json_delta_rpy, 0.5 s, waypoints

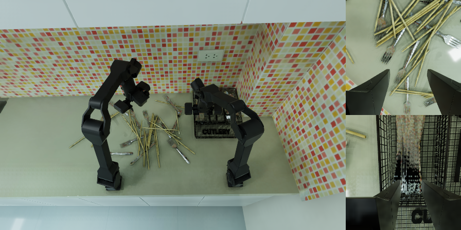R 340 -160 59, 20 -2 -98, -4 -100 2, 27. L 331 176 166, -5 -3 -100, -78 63 2, 49. Camera -192 -15 896, 54 1 -84, -2 -100 -3

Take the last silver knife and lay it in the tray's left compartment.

{"right": {"position": {"x": -64.7, "y": 24.0, "z": 65.6}, "rotation": {"roll": -0.6, "pitch": 0.0, "yaw": 0.0}, "grip": 0.58}, "left": {"grip": 0.59}}
